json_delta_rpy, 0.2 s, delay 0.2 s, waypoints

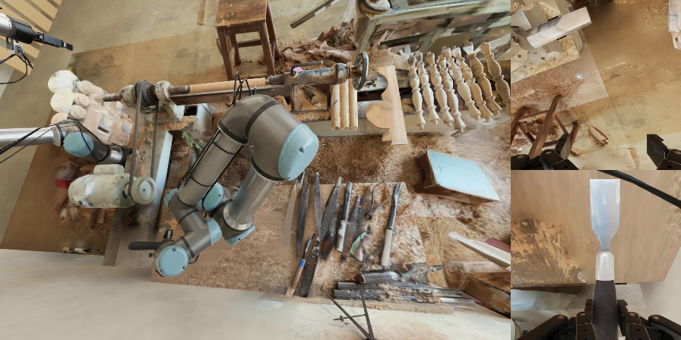R -251 -266 161, -19 61 -77, -95 -30 0, 31. L 376 446 419, 47 1 -89, 0 100 1, 88. Camera 8 -715 900, 20 27 -94, 36 -92 -18

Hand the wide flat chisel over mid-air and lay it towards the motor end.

{"right": {"position": {"x": 0.8, "y": -0.1, "z": -0.6}, "rotation": {"roll": -0.1, "pitch": -0.2, "yaw": -0.3}, "grip": 0.01}, "left": {"position": {"x": 2.2, "y": -5.6, "z": 0.0}}}
